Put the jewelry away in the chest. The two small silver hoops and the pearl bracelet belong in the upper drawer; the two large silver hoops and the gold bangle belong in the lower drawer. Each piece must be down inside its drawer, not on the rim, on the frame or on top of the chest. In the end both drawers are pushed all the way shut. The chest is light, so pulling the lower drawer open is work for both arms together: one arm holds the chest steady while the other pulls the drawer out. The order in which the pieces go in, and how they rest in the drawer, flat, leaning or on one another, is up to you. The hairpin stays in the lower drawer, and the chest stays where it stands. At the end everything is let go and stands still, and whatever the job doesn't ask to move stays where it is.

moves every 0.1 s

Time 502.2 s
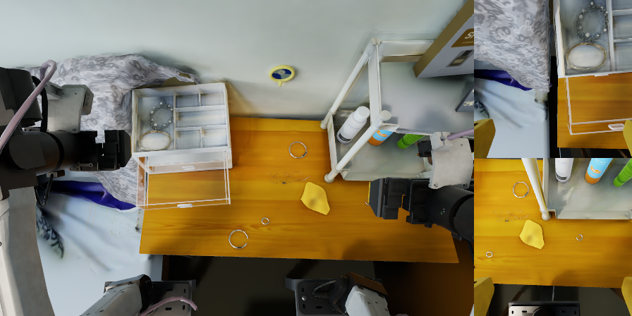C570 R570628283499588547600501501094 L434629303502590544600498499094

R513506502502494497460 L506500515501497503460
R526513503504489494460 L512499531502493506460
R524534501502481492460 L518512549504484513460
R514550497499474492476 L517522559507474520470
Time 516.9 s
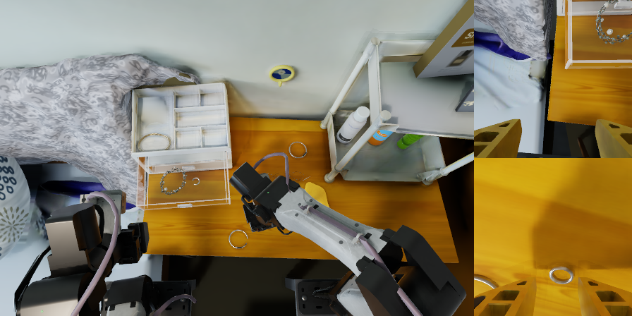C570 R515700281499600502596501527030 L440662271496588547600501507053

R507517494497499496500
R508516491495499495500
R509516491495499494500
R509515490495499495500
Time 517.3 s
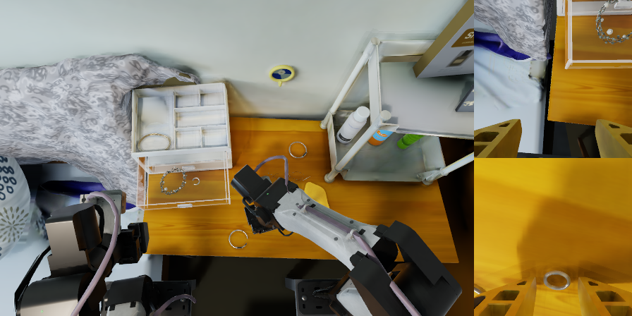C570 R517703279501600500596499527030 L440662271496588547600501507053

R509514491495499495500
R507511492496499496484
R505510494496499496484
R506510494497499496493
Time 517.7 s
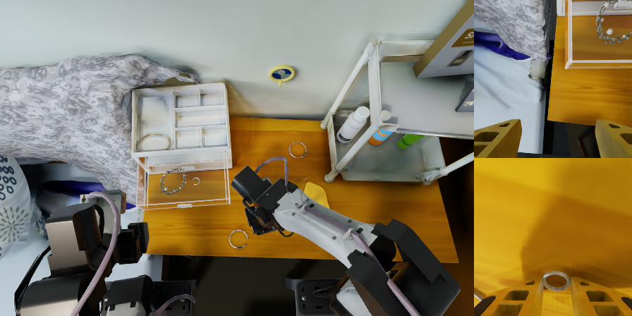C570 R517704279501600499596499527019 L440662271496588547600501507053

R506510494497499496495
R506510494496499496495
R507510494496499496495
R502497498499499498505
R497485503501499500500
R496477504
R493469507503499502500
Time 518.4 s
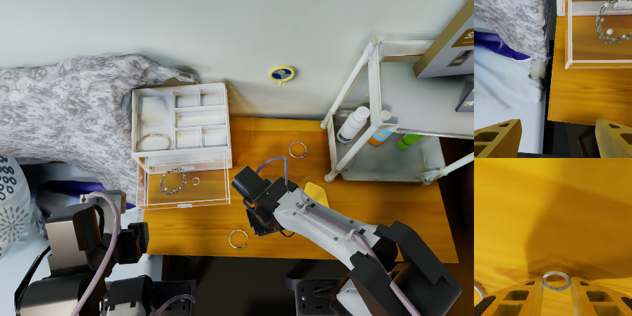C570 R518701278503600497596498527019 L440662271496588547600501507053

R491469509504499503500
R492473508504499503500
R494482506503499502500
R495487505502499502500
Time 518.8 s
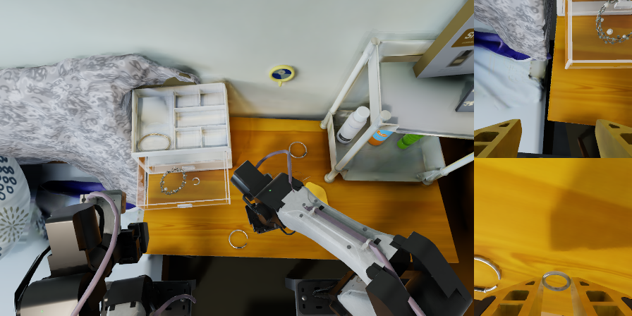C570 R517696279502600498596499527019 L440662271496588547600501507053

R495490504
R495491504
R495491505
R495491505
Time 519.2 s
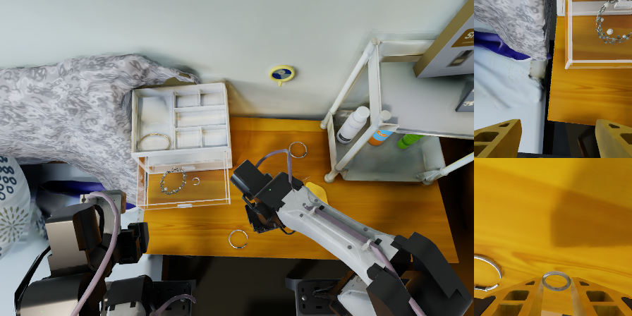C570 R517695279501600499596499527019 L440662271496588547600501507053

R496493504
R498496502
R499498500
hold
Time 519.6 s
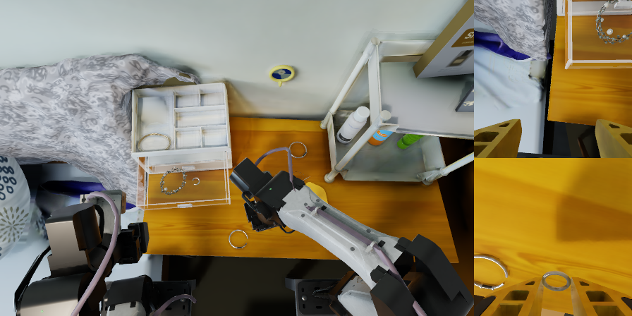C570 R516693280500600500596500527019 L440662271496588547600501507053

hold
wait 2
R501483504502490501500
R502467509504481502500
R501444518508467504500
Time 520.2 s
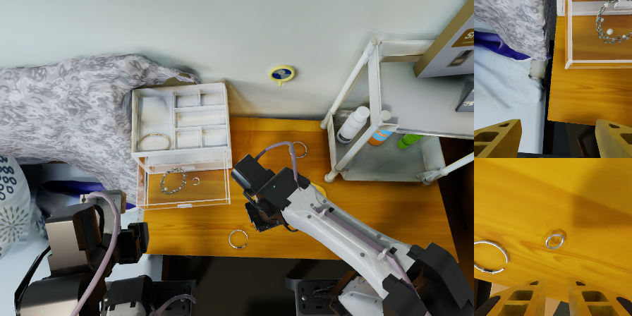C570 R517686280500600500593500538014 L440662271496588547600501507053

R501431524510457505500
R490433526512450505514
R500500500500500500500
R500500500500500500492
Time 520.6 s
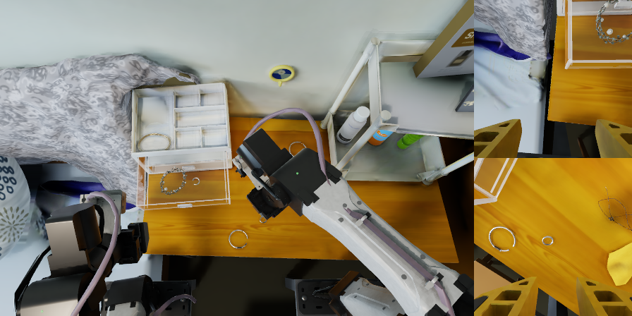C570 R516669286493599509578500562024 L440662271496588547600501507053

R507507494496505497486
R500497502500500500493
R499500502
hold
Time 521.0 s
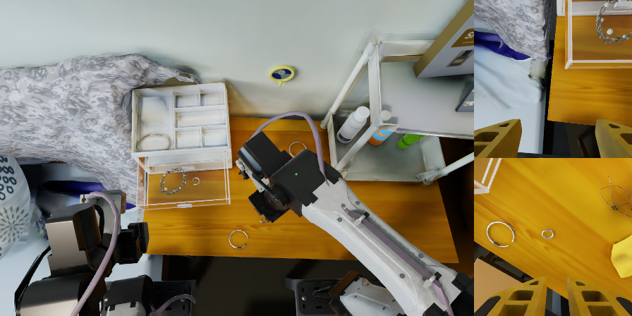C570 R517669285494600507580500561014 L440662271496588547600501507053

hold
R502500498500491499500
R505498494501482499500
R507499491501470498518
R509502488502460498518
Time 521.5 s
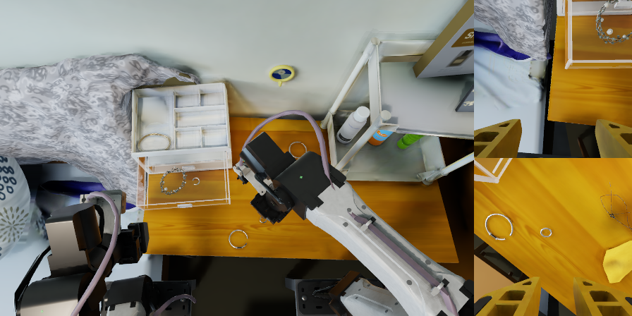C570 R517668285492599509567498574027 L440662271496588547600501507053

R508511488501453496509
R506517487500450494500
R497524488499448493500
R489528489498447493500
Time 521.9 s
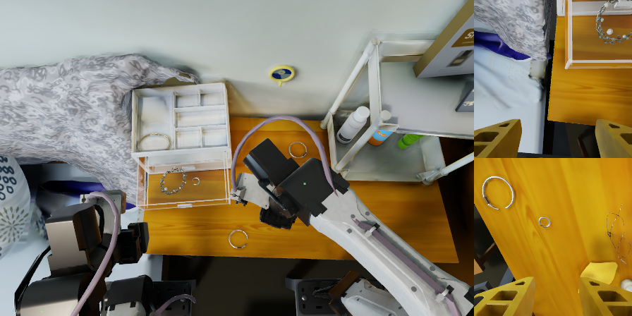C570 R519669283493599508532495595031 L440662271496588547600501507053

R486533491497446493500
R489538492496447491500
R496544494496447491500
R502548496497447492500
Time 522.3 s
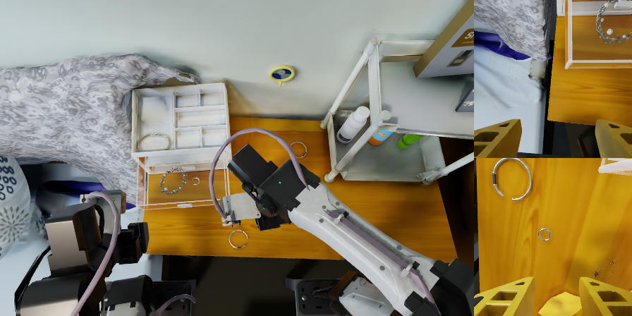C570 R514678283495600505480494598031 L440662271496588547600501507053

R506550496496456492500
R508550495496466493500
R509548494496479494500
R509546492496488494500
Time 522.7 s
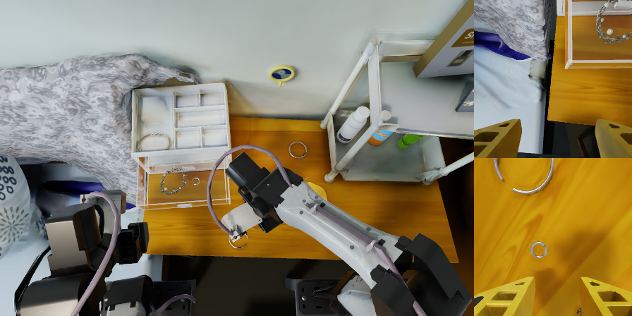C570 R513692284497600503444496583031 L440662271496588547600501507053

R509533492496494495500
R509521492496497495500
R508513493497498496500
R507512493498499497500
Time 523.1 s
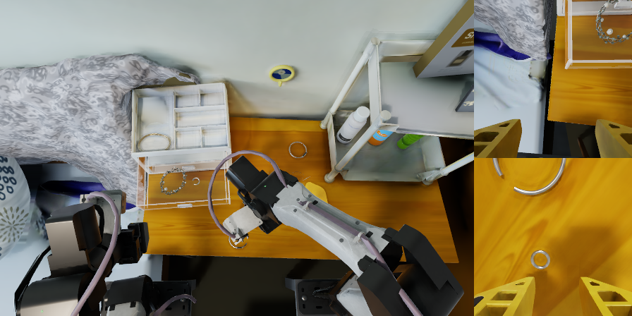C570 R514696284498600502441497581031 L440662271496588547600501507053

R507512493498500497500
R507512493497500497500
R506509495497500497500
R503506497
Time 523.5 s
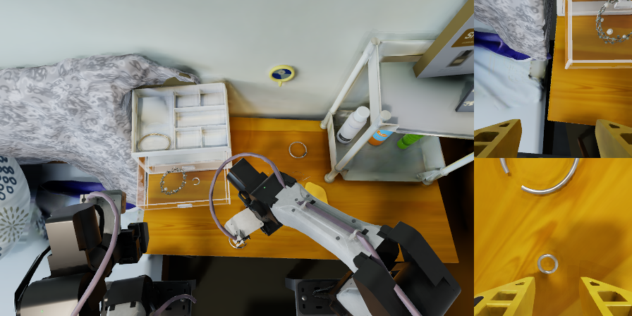C570 R515698282500600500441500581031 L440662271496588547600501507053

R502503498
R501501499
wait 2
R501508497
R502514495
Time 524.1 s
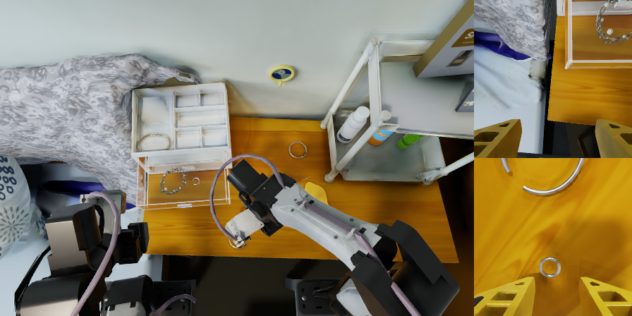C570 R515700282500600500441500581031 L440662271496588547600501507053

R504516494
R504513495499501498500
R504510495498501498500
R505508494498501497500
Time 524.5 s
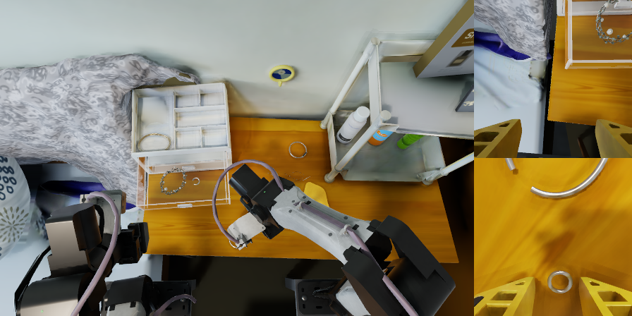C570 R517704281501600499441501581031 L440662271496588547600501507053

R506510493497501497500
R508512492497500496500
R507512492497500496481
R508512492497501496481
R509511489495501495491
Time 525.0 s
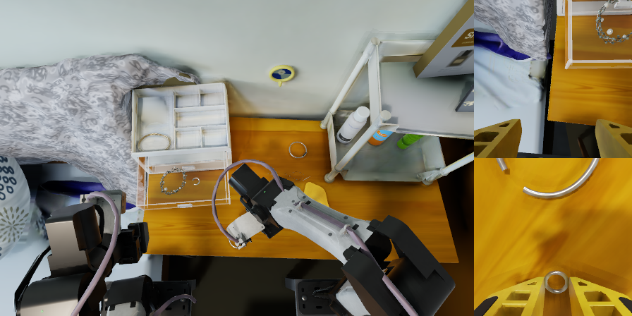C570 R516704281500600500441500581017 L440662271496588547600501507053

R509511489495501495500
R509511489496500496500
R509511490496500496500
R505499494498500498506
R500487498500501500500
R499479499
R497470502
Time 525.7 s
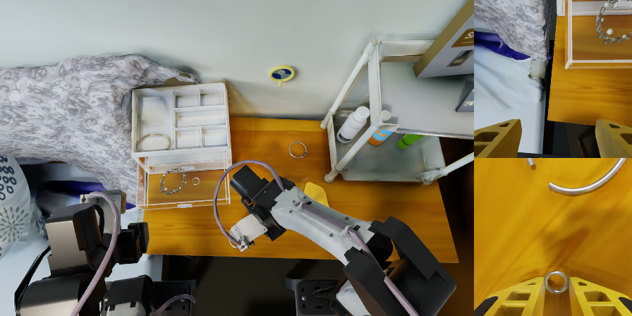C570 R518702279504600496441505581017 L440662271496588547600501507053

R491467508504501504500
R488469510505500505500
R491478507504500504500
R492484506503501503500
